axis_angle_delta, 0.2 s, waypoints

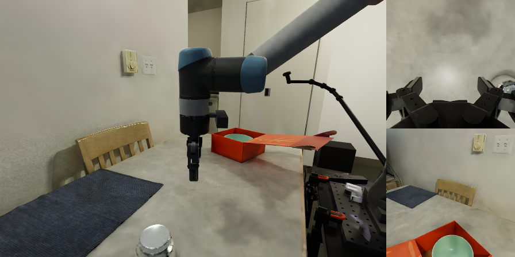R 507 217 139, 1 -3 -100, -41 91 -3, 85. Camera 292 632 374, 45 -86 -25, -88 -47 0

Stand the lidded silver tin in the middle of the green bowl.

position: 0.2 8.0 -0.6; rotation: 0.95 0.30 0.00 1.2; gripper: 8.5
